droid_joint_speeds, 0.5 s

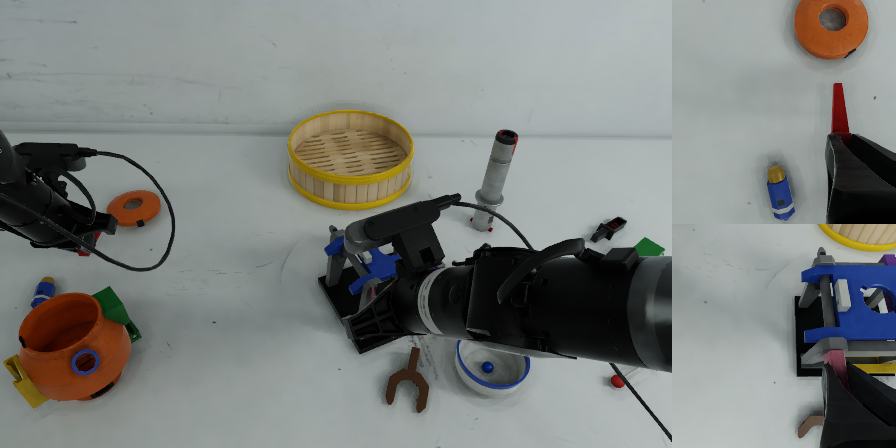R joints 42 98 -55 -47 17 59, 345 -43 101, 59 27 -76, 43 -90 1, 12. L joints 9 115 -80 -11 34 19, 473 349 61, 43 -3 -90, -4 -100 1, 13. Camera 14 19 515, 74 -1 -67, 0 -100 1

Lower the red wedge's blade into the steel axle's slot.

[0.00, 0.00, 0.00, 0.00, 0.00, 0.00, 0.92, -0.01, 0.00, 0.00, 0.00, 0.00, -0.01, 0.99]
